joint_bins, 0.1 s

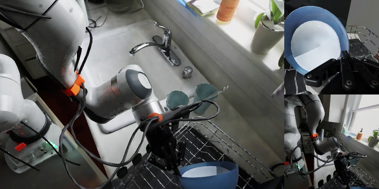R joints -21 2 -26 -147 -104 125 -35, 224 -494 354, -29 -89 -36, -96 29 5, 3. Camera 64 -514 932, 40 41 -82, 72 -70 0

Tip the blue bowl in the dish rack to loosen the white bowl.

128 129 128 128 128 127 128 1
